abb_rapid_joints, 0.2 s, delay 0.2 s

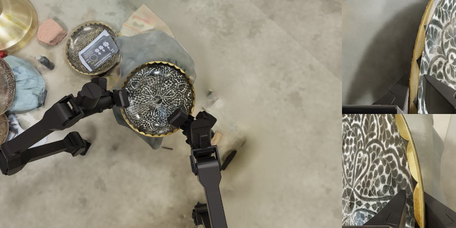R joints 37 74 72 -34 -5 50, 301 -64 286, 58 55 -60, 5 -76 -65, 6. L joints -28 55 59 -42 -2 -57, 268 175 273, 72 -34 -61, 21 -73 65, 8. Camera 113 -98 1113, 19 10 -98, 46 -89 0
T_ROB_R: MoveAbsJ [37.0,74.3,71.9,-34.3,-5.0,50.5], vmax, fine, tool0;
T_ROB_R: g_MoveTo 5.5;
T_ROB_L: MoveAbsJ [-27.8,55.4,59.1,-41.5,-2.2,-56.7], vmax, fine, tool0;
T_ROB_L: g_MoveTo 8.0;

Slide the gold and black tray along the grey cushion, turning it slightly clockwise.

T_ROB_R: MoveAbsJ [42.8,76.8,73.8,-33.6,2.9,55.9], vmax, fine, tool0;
T_ROB_R: g_MoveTo 0.0;
T_ROB_L: MoveAbsJ [-18.2,57.2,60.7,-41.5,5.1,-50.4], vmax, fine, tool0;
T_ROB_L: g_MoveTo 0.0;
